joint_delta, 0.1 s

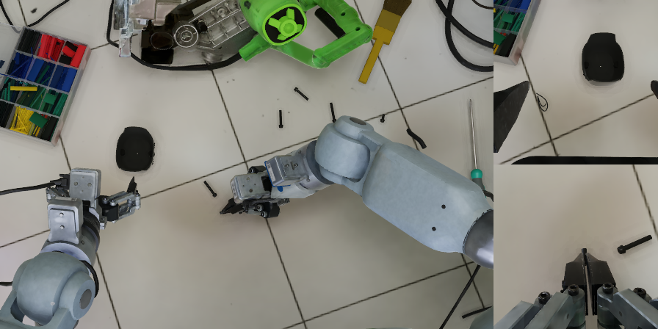R joints -50 60 -17 68 -5 1 -48, 337 -47 17, 3 67 -75, 100 -7 -2, 4. L joints 62 -49 13 -101 -45 28 -20, 441 129 132, 62 -27 -74, -40 -92 0, 101. Camera 119 -9 1330, 21 -7 -97, -33 -94 0

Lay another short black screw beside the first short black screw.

R492434529601531458467496 L500500500500500500500501
